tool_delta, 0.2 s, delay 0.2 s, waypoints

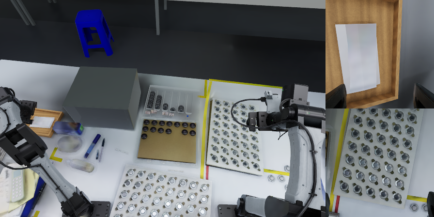R 364 638 372, -1 89 45, 100 1 -1, 98. L -708 825 553, -20 88 43, 13 -41 90, 68. Camera 943, -2 82 57, 100 2 0

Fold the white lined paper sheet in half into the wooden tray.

R500500500 L504505485497502501501
